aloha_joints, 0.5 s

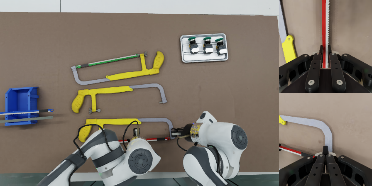R joints 28 -17 0 -161 41 147 -11, 318 -190 36, -4 39 -92, 10 -91 -39, 1. L joints -33 7 -32 -131 6 136 24, 273 -15 32, -1 3 -100, -100 -4 1, 13. Camera 421 -15 889, 9 -2 -100, -1 -100 2
[-0.568, 0.123, -0.557, -2.291, 0.113, 2.370, 0.425, 0.14, 0.484, -0.302, -0.002, -2.814, 0.709, 2.571, -0.195, 0.01]

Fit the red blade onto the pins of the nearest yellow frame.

[-0.569, 0.125, -0.556, -2.295, 0.119, 2.397, 0.412, 0.00, 0.498, -0.271, -0.010, -2.800, 0.749, 2.584, -0.238, 0.00]
